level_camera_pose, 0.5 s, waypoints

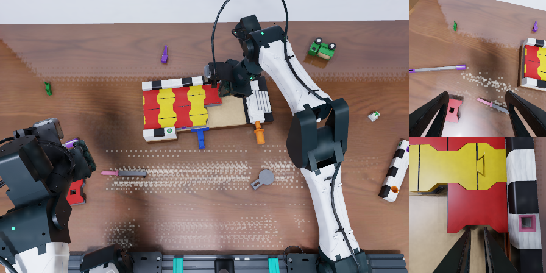R 36 742 419, -50 87 -5, -10 1 100, 16. L -308 581 190, -25 69 68, 94 1 33, 67. Camera 794, -2 93 35, 100 2 0
R509685355450587495490501600016 L423645298475569568594501533067

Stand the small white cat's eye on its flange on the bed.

R522669358451587510501489599046 L423645298475569568594501533068
